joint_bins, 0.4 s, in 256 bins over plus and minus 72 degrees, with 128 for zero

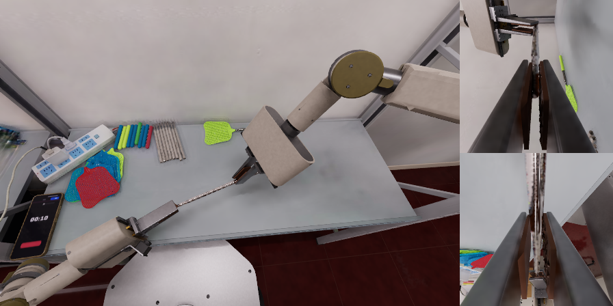R joints -8 38 -109 -70 -67 -59, 383 -205 128, -18 51 -84, -94 -33 0, 8. L joints 61 54 -103 106 27 -50, 324 -38 115, 49 -87 0, 0 0 -100, 4. Camera 200 -140 551, 51 -9 -85, -10 -99 5

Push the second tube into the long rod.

125 143 123 117 135 149 0 128 128 128 128 128 128 0
